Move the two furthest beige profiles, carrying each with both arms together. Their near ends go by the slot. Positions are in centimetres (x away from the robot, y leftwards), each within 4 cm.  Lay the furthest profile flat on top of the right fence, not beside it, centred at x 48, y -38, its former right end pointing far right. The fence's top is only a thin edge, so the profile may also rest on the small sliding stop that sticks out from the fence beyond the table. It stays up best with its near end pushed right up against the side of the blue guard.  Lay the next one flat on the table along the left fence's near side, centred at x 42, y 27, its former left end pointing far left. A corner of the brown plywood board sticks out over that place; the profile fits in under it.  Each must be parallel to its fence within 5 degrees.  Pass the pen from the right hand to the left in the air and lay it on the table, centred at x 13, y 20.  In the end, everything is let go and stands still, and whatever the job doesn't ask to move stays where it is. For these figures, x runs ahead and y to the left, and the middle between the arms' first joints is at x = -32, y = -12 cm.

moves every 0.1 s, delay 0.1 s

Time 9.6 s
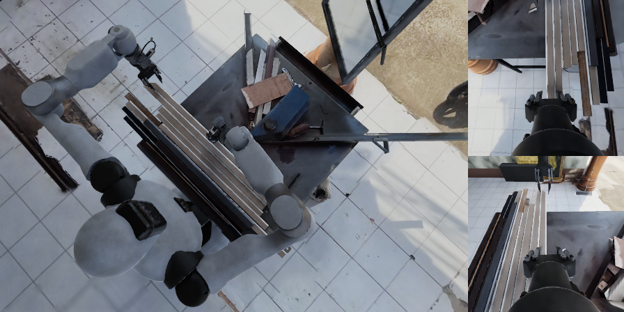C579 R473795345459583538569501572045e542688248 L409801400518597483432500427047e341713342

L504500504
L504500504
L505500504
L504500504
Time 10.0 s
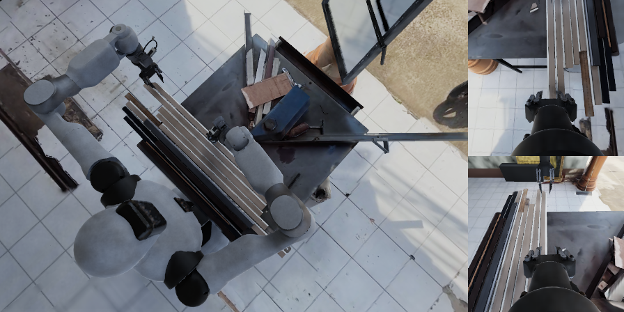C579 R473795345459583538569501572045e542688248 L411801402517597483432500427047e343714343

L504499504
L503499504
L504499504
L504499504
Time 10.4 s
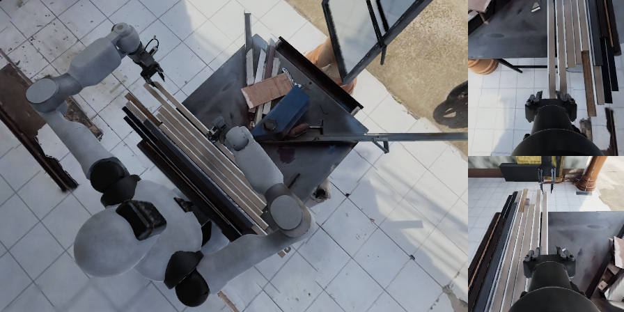C579 R473795345459583538569501572045e542688248 L412802403517597483432499427047e344714344

L505499504
L504498504
L502498502
L500498500
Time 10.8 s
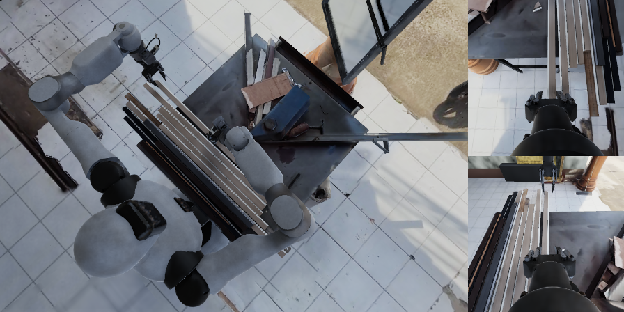C579 R473795345459583538569501572045e542688248 L413802404517597483432499427047e345714345

L499498498
L498498497
L498499497
L499499498
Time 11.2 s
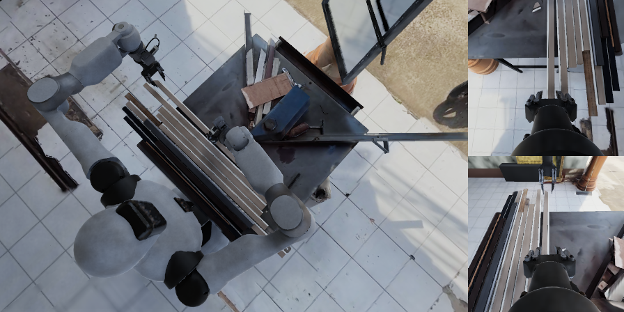C579 R473795345459583538569501572045e542688248 L412802403517597483432499427047e344714345

hold
hold
hold
R497503501
R494505503 L500499499
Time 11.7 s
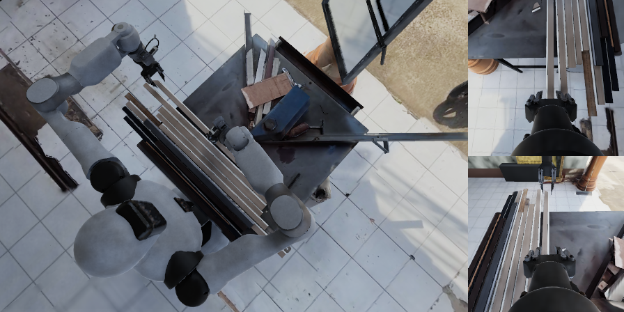C579 R472796345459583538569501573045e542688249 L412801403518597483432500427047e344714344

R493506503 L500499499500501500500
R494505504 L500499499
R495505503
R495504503 L500498500500501500500
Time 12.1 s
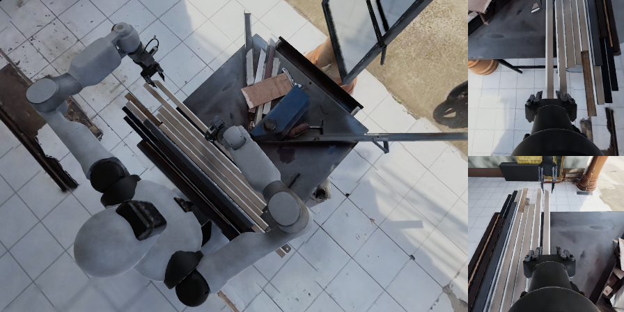C579 R470798346459583538569501573045e541690250 L412801403517597483431499427047e344714344

R497503502
R499503501e503508499 L500500500
R500504501e504509499 L500501500
R501504501 L500502500
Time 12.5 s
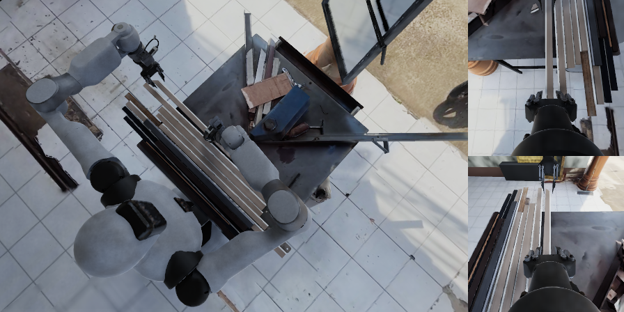C579 R469800346459583537569501573045e541692251 L412801402517597483431500428047e344714344

R501504501 L499502500
R501504500 L499503500
R501505500 L499503500
R501506500 L499503500
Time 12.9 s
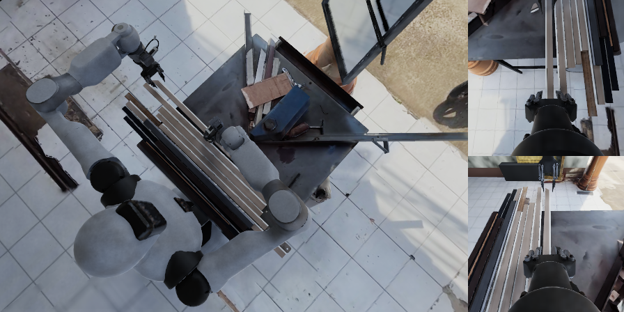C579 R469801347459583538569501573045e542694252 L412802402517597483431500428047e344714344

R501506500 L500502500
R501504500 L500502500
R501502500
Re503504498
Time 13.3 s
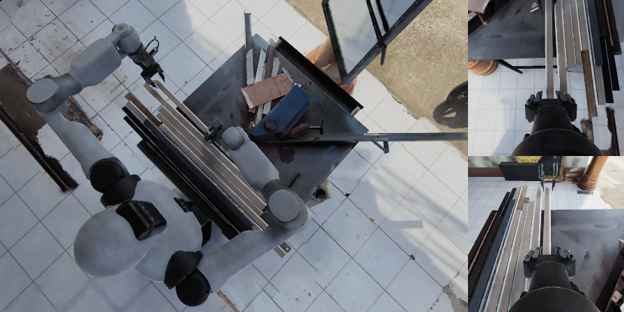C579 R469802347459583538569501573045e542695252 L412802402517597483431500428047e344714344

R500501499500501500491e503505498 L498501499500500500490
R499500498500501501491 L497501498500500500490
R497499496500500500493 L496500497500500500493
R497500497 L497500497
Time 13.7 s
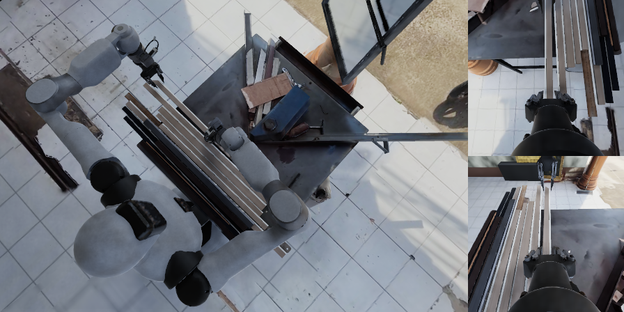C579 R469803346459583538569501572037e542696252 L411803402518597483431500428037e343714344

R498499498500500500463 L498500498500501500463
R500499499500500500463 L499500499500501500463
R500499499500500500472 L499500499500500500473
R500499500500500500472 L499501499500500500473
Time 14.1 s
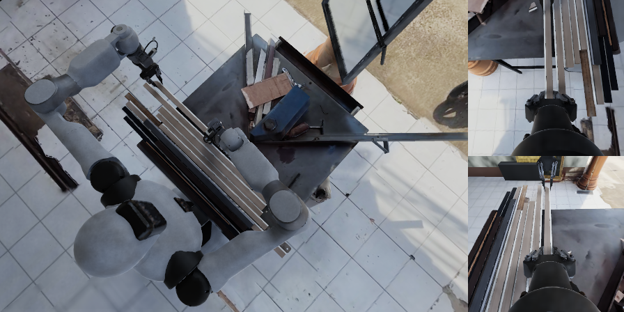C579 R468803346459583538569501572028e542695251 L411802401518597483430500428028e343714343

R500499500500500500472 L500501499500500500473
L500500500
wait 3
R502494498 L501495498
R504489496 L503489496
R505485496 L504486496
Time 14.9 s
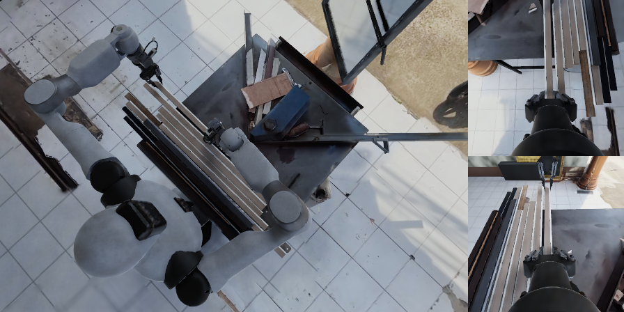C579 R469801345459583538569501572028e543694250 L411801400518597483430500428028e342714343

R505485497 L504485496
R505485497 L504485496
R505485497 L504485496
R504489498 L503489497
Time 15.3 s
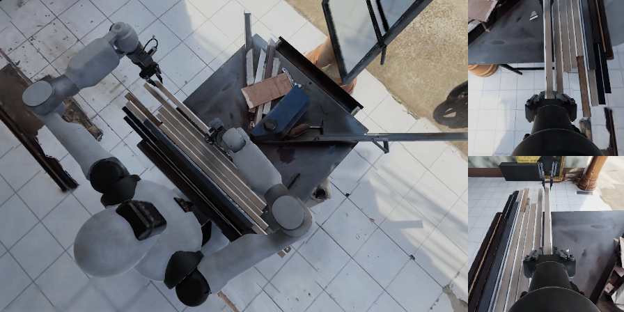C579 R471795343459583538569501572028e543690247 L413795399518597483431500428028e342714342

R507493496500499499490e497486496 L506493495
R511495494499499499490e497485496 L508495492499499500490
R514496493498499498490 L510495491
R514497493 L511495491499499499490
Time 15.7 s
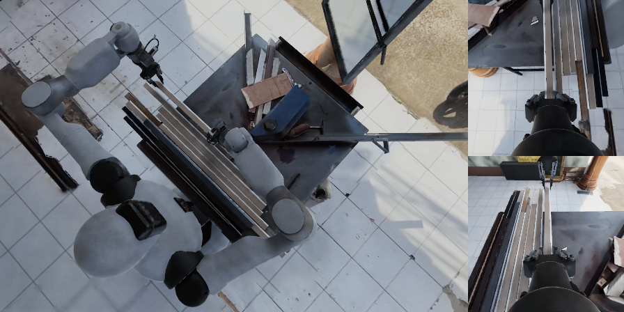C579 R474792341460584536568501573028e543686245 L415793396518597482431499427028e341714342

R515497493499499498490 L513495491
R515498493498499498490 L513495490500499498490
R515498492498499498490 L512495490
R511499494e496488497 L509495493500499499490
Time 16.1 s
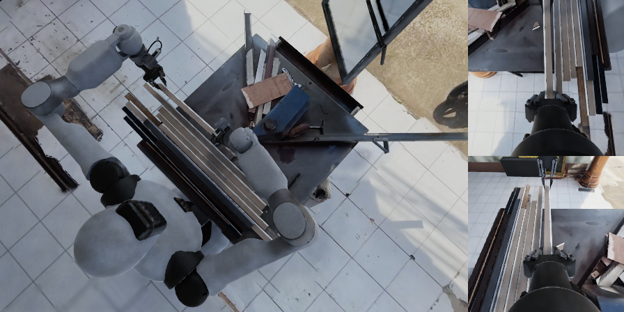C579 R479791338461586534567501574028e543682242 L420792392519596482433499426028e341714342

R512500494499499498490e495488498 L511496493499499499490
R514501493498499497490 L512497491
R515502492498499497490 L513497490499499498490
R515501492498499498490 L513497490
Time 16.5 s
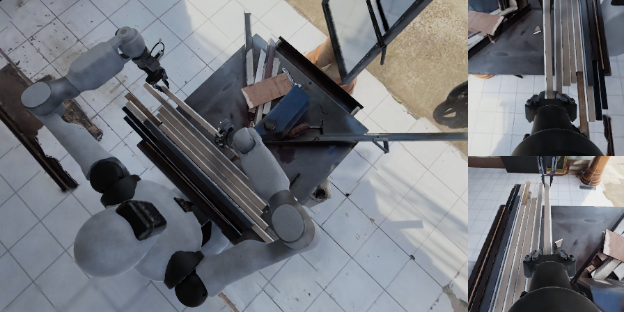C579 R484790336463588531566501575028e542678241 L424791389521596481434499425028e341714342

R514501492498499498490 L512498490499499498490
R515501493498499498490 L513498490
R515501492498499498490 L512498490499499499490
R515501492498499498490 L512498490500499499490
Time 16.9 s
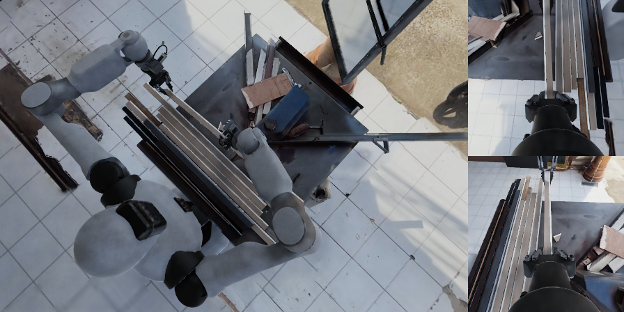C579 R489790334465589529564501576028e542677239 L428791385522595480435499424028e341714342

R515501493498499498490e496492498 L513498490500499498490
R514501493498499498490e496492499 L513498490499499498490
R514501492498499497490 L512498490
R515502492498498497490 L513498490499499499490
